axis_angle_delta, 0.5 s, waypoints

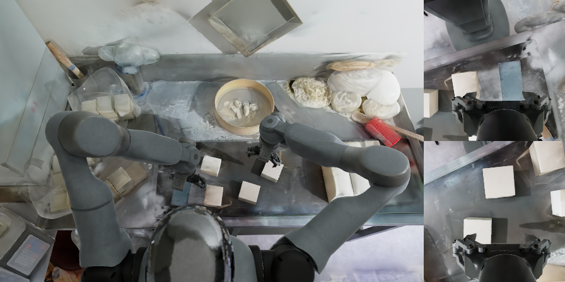R 429 -248 116, -1 1 -100, 41 91 0, 102. L 323 57 141, 0 0 -100, 26 97 0, 100. Camera -30 -33 1236, 45 0 -89, -1 -100 0

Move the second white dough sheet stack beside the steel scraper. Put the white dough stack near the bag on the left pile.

right position: -0.4 -6.3 -1.4; rotation: -0.02 -0.19 -0.98 2.2; gripper: 10.2
left position: -1.2 -9.9 -4.5; rotation: 0.04 -0.07 1.00 6.1; gripper: 10.2
